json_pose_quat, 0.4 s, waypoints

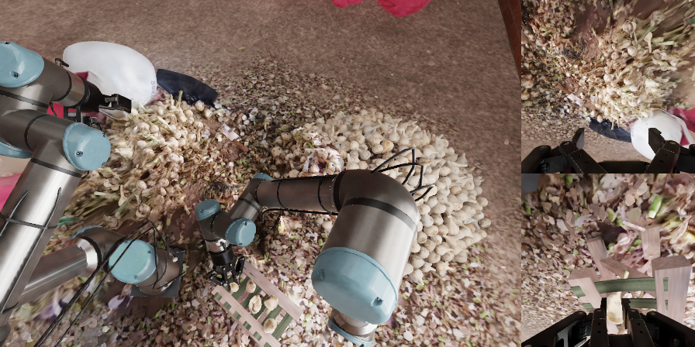R -35 79 175, -57 -21 -79, 55 -82 -18, 24. L 377 414 579, 50 1 -87, -2 100 0, 87. Camera -142 -22 1130, 50 1 -87, 2 -100 0
{"right": {"position": [-0.035, 0.079, 0.175], "rotation": [0.010, 0.897, 0.302, -0.323], "gripper": 0.024}, "left": {"position": [0.377, 0.414, 0.579], "rotation": [0.257, -0.009, 0.966, 0.003], "gripper": 0.087}}

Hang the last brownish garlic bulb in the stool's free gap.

{"right": {"position": [-0.036, 0.079, 0.175], "rotation": [0.008, 0.896, 0.305, -0.323], "gripper": 0.039}, "left": {"rotation": [0.258, -0.007, 0.966, 0.002]}}
